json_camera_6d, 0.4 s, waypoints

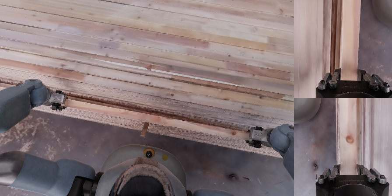R 492 189 1021, 2 15 99, 19 -97 15, 40. L -413 26 1064, 3 15 99, -18 97 -14, 40. Camera 1628, 0 -25 -97
{"right": {"position": [0.492, 0.189, 1.021], "rotation": [-0.982, -0.184, 0.048, 0.189, -0.971, 0.147], "gripper": 0.040}, "left": {"position": [-0.413, 0.026, 1.064], "rotation": [0.983, 0.174, -0.052, -0.180, 0.973, -0.145], "gripper": 0.040}}

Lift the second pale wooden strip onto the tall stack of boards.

{"right": {"position": [0.494, 0.128, 0.865], "rotation": [-0.982, -0.182, 0.045, 0.187, -0.974, 0.126], "gripper": 0.000}, "left": {"position": [-0.410, -0.039, 0.909], "rotation": [0.983, 0.178, -0.050, -0.183, 0.975, -0.125], "gripper": 0.000}}
